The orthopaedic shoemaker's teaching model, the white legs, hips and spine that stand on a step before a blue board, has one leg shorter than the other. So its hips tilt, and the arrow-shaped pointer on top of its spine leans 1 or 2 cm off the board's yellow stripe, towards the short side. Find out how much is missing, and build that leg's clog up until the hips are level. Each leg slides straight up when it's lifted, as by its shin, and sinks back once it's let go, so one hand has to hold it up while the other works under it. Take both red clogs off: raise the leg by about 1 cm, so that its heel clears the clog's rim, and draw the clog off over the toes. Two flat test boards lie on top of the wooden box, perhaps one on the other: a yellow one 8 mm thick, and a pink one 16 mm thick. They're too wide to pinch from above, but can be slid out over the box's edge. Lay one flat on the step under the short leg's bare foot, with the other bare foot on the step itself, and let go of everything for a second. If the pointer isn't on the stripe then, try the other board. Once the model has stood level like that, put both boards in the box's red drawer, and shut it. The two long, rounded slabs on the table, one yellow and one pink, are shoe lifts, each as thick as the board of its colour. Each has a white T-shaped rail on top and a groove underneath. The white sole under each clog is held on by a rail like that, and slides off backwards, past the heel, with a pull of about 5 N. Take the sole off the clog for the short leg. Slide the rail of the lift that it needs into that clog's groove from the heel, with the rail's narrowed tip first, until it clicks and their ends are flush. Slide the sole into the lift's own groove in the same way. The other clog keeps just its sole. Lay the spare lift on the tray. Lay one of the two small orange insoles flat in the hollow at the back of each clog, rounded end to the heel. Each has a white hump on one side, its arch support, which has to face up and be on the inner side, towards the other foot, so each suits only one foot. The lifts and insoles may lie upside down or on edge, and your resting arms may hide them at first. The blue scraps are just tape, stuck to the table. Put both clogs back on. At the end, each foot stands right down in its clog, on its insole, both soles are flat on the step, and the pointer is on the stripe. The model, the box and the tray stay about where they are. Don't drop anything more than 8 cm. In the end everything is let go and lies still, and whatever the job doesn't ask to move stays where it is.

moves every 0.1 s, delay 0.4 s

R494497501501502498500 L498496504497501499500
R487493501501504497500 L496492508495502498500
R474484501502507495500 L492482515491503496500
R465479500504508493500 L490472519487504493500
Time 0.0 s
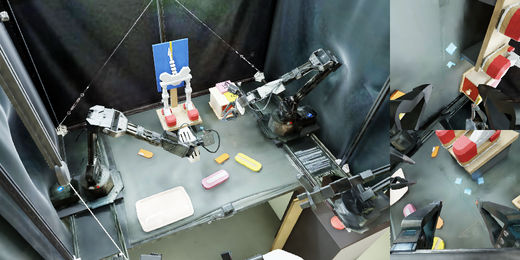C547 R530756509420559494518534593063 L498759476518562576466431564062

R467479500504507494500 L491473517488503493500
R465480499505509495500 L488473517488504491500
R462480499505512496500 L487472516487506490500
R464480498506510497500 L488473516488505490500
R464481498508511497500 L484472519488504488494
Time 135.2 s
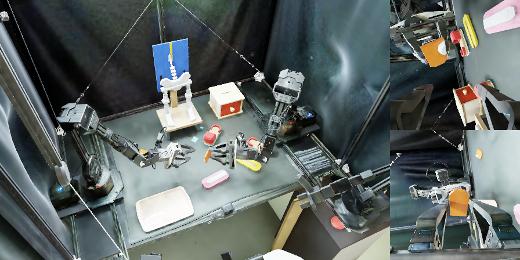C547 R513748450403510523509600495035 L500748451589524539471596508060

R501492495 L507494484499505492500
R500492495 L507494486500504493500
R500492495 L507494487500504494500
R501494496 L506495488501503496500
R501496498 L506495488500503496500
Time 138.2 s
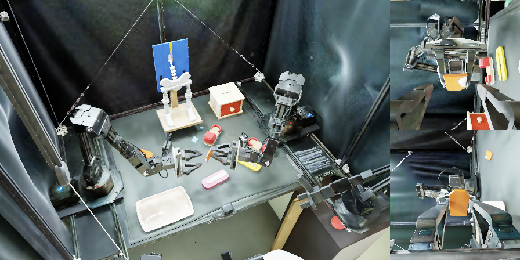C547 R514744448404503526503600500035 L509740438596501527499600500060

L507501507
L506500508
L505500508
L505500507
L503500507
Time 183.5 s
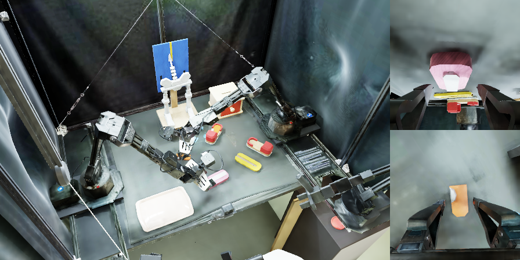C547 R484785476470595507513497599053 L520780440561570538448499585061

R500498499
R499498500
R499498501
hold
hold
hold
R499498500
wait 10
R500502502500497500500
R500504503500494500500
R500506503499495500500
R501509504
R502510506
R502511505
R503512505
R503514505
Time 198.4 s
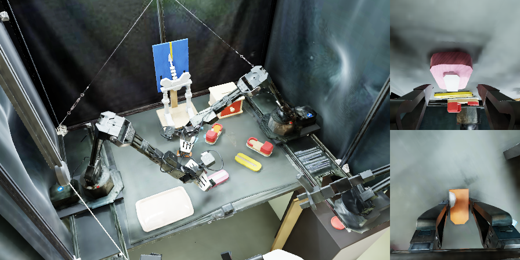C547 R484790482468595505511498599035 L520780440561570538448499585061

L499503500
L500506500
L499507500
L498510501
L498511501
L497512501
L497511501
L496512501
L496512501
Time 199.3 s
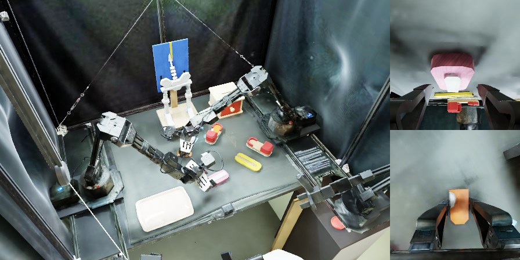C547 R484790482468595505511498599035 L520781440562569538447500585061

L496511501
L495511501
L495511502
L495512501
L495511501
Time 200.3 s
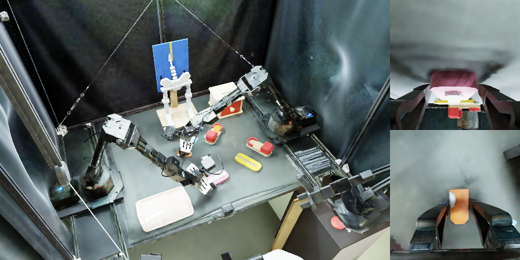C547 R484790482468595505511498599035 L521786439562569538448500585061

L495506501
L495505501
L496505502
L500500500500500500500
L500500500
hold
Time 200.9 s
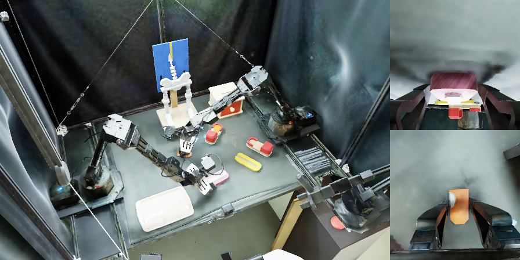C547 R484790482468595505511498599035 L521787439562569538448500586061

hold
L498502501500499501477
L499501501500499501477
L499501500500500501487
L499501501500500500488
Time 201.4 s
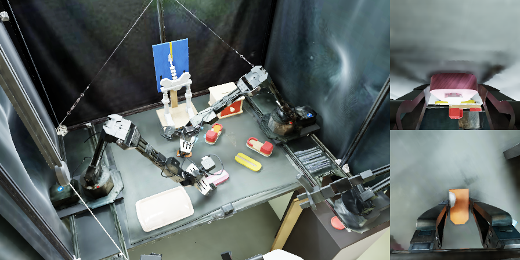C547 R484790482468595505511498599035 L521787439562569538449499586061

L500501500500500500488
hold
L499502501
hold
hold
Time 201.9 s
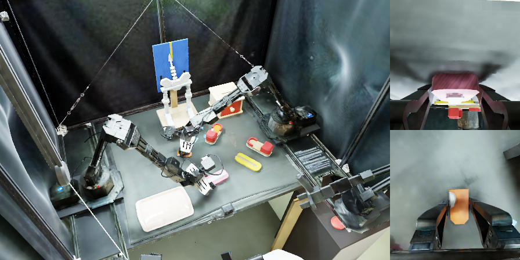C547 R484790482468595505511498599035 L521787439562569538448499585052

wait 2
R500495500 L499496500
R500489500 L499490500
R503481500500496499490 L492483493
R504472500499493500490 L485475486500500500490
R504470500498490501490 L479474477
R506473500498489501490 L476475472500502498490
R509478501497488499490 L473479472501502498490
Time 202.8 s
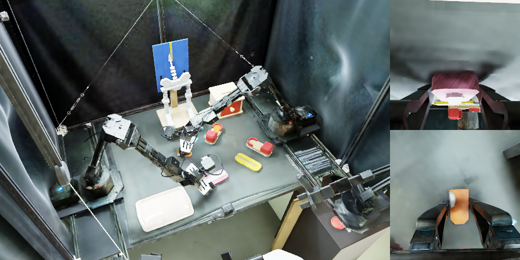C547 R484790482469595506510497599035 L520787439561570538448499585052

R506482500498492500490 L483484481
R507484500498492500490 L483485482500501497490
R509484500498490500490 L478486480499501497490
R511483501497488500490 L472485476500502497490
R508484501497492500490 L481487479500503497490
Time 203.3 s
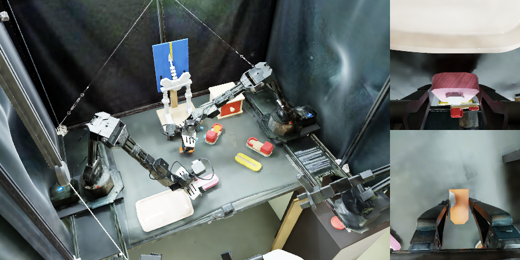C547 R487784482472596499493499600035 L508783430559571538449496586052

R508484502498492500490 L479488481500503498490
R510484501498489500490 L474488482
R512483501498487500490 L470489478500502497490
R509486500498492500490 L479490481500503497490
R509486500497492500490 L477492483500503497490
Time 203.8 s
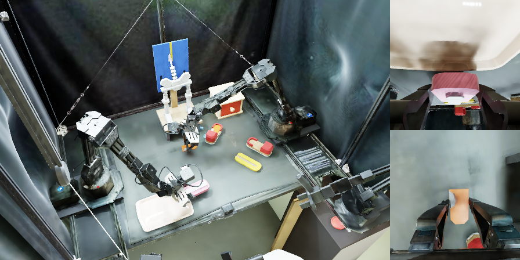C547 R490781483474596493477501597035 L497781422560571537451496587052

R512486501497489500490 L473492483499503497490
R513485503497488500490 L467493480499504498490
R509486501497492501490 L476493484499504498490
R511487501497491500490 L476495486499503498490
R514486502497487500490 L471499487499503498490
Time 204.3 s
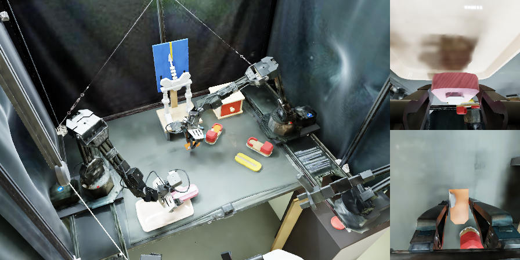C547 R494778483478597486460504592035 L484780415561571535453496588052

R515486502497487500490 L470500485499504498490
R517485503496485500490 L477507487499504498490
R521485503496482500490 L484515491499503498490
R524486504495480499490 L492516496
R525487505495480499490 L497515498
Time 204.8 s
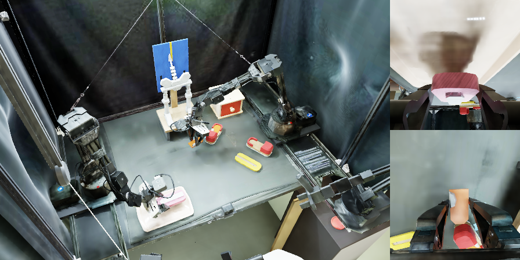C547 R499774484482596479443507582035 L470780409563571531458498591052

R526489506495480499490 L500509498
R527491505495480500490 L501504499
R527491505494480500490
R528493505494480499490
R529493505493480499490
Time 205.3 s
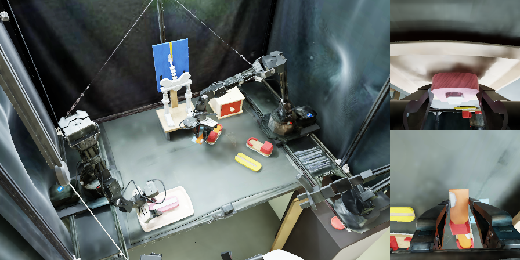C547 R508771486491595470421512560035 L465786406564571529460500591052

R530493505493480499490
R530493504493480500490
R531494503493480500490
R532496502492480499490
R533497501492480499490
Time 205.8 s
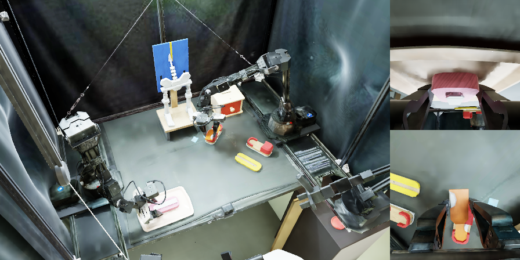C547 R519769488503592461406515529035 L465786406565571528460500592052

R534498501492480499490
R534499500492480499490
R535499500491480499490
R536501500491480499490
R536501501491480498490
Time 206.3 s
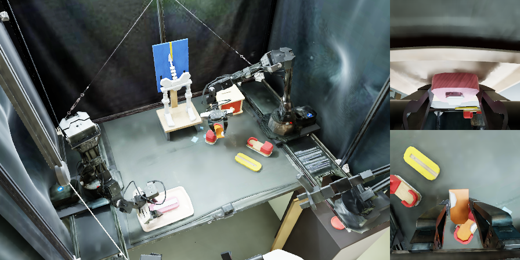C547 R532768490516588455401516495035 L465786406565570528461499592052

R536501501491480498490
R537502502491480498490
R537502503491481498490
R536502503491482498490
R532501502492483498490
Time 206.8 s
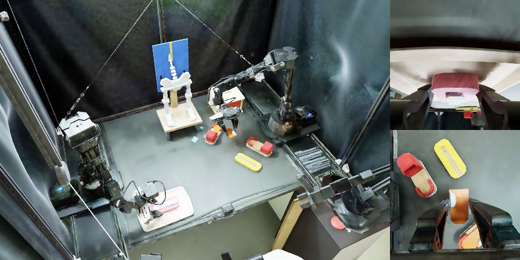C547 R546768490531582452409512461035 L465786406565570528461499592052

R526500501494487498490
R522500501495490498490
R521501501495491498490
R518500500496492498490
R516499500497493497490
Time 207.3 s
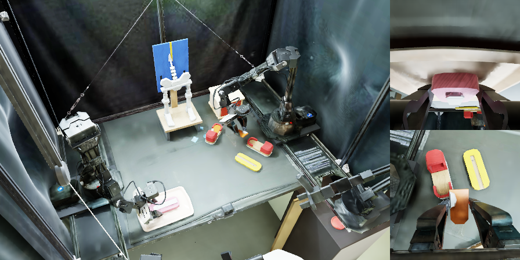C547 R559769492544576453424504435035 L465786406565570528461499592052

R515499500497494497490
R513500499498495498490
R513500499498496498490
R513499499497495498490
R513499499497495497490
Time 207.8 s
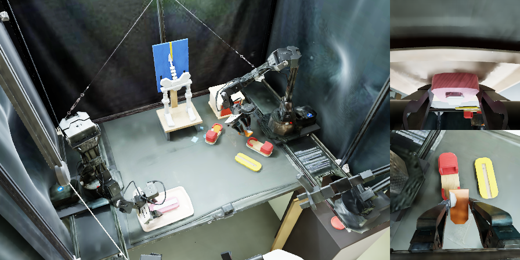C547 R565769492550574454432500426035 L465786406565570528461499592052

R510499498498496498490
R508499498499498498490
R508499498499499497490
R507499498
R507499498
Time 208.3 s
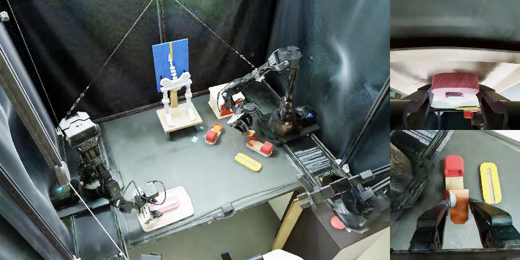C547 R568769493552573455437498422035 L465786406565570528461499592052

R507499498
R504500498
R503500498
R502500498
R502500499
hold
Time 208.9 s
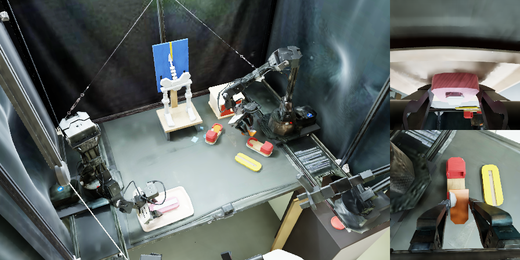C547 R570769493554572455438498422035 L465786406565570528461499592052

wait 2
R506502496498500497490
R513503491495500494490
R522505484491500490490
R527505480489500487490
R522507484491500489490
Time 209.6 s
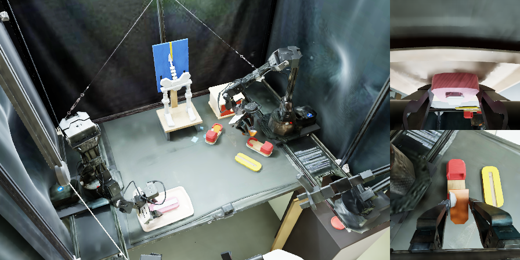C547 R571769492555570455438498422035 L465786406565570528461499592052

R514508490494500492490
R507509494497501495490
R503509496498501497490
R501508497
R500508498
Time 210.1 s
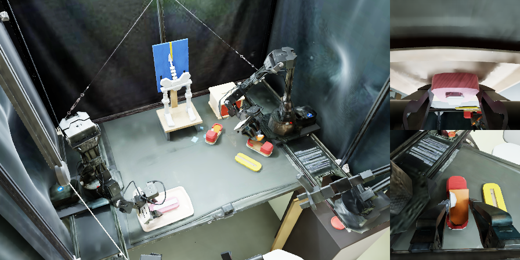C547 R579771486564556447438497422035 L465786406565570528461499592052

R500507501
R501506503501500501490
R501505504502500502490
R501504505503500502490
R498504504504501504490
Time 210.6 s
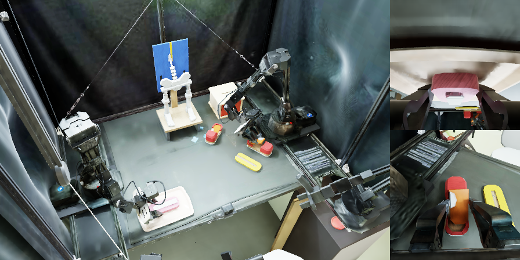C547 R580774484565552445437496422035 L465786406565570528461499592052

R496505503505501506490
R496504502507501509490
R495505502509500512490
R496506502511500514490
R496507503512501515490
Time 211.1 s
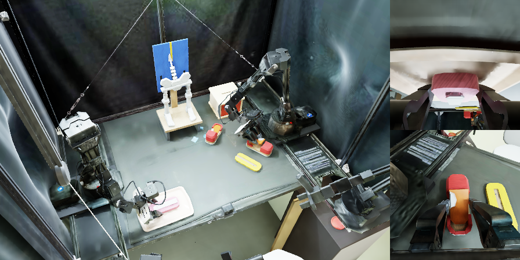C547 R580775485564555447438497422035 L465786406565570528461499592052

R496507503512501515490
R496507503511501515490
R496506502510500514490
R497506502510500513490
R497506502509501512490
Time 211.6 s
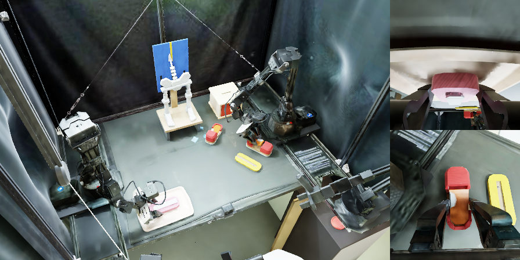C547 R579778486553572456438497421035 L465786406565570528461499592052

R497506502508501512490
R497506502508501511490
R498506501508500511490
R498505501507500509490
R498504501505500507490
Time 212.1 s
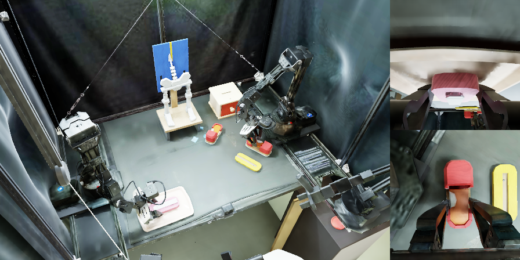C547 R578782487538587468439498421035 L465786406565570528461499592052

R497503501503500505490
R498502501502501503490
R498501501
hold
R498500501
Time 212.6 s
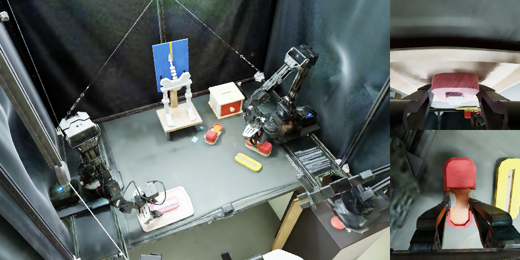C547 R578784487527593477439498420035 L465786406565570528461499592052

hold
hold
hold
hold
hold
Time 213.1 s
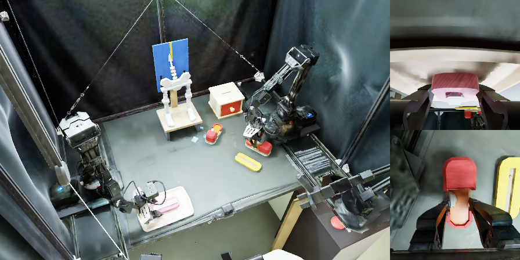C547 R577784488525594478439498421035 L465786406565570528461499592052

hold
R500500500500500500514 L500500500500500500514
R500500500500500499512 L500500500500500500508
R500500500500500499510 L500500499500500500508
hold
R499494500 L499494499
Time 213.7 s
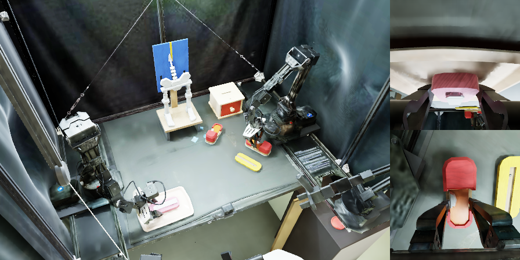C547 R577784488525594478439498421037 L465786406565570528461499592053

R498488500 L498488499
R495476501499501501500 L500478501501499499500
R492466502 L503471504501497498500
R486467503497506502500 L514474512501494496500
R482473504495510501500 L523479520502491495500
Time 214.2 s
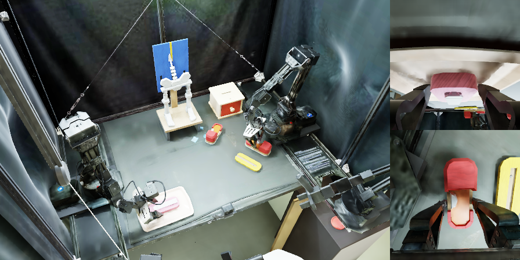C547 R578783488526594479439499421048 L464786406565571529461498592061

R483481503495510501500 L524485523502491496500
R482486502494510502500 L526489525502491496500
R480489501493511502500 L528492528503491496500
R477490501492513502500 L531494532504490496500
R483492501494509502500 L522496521503493497500
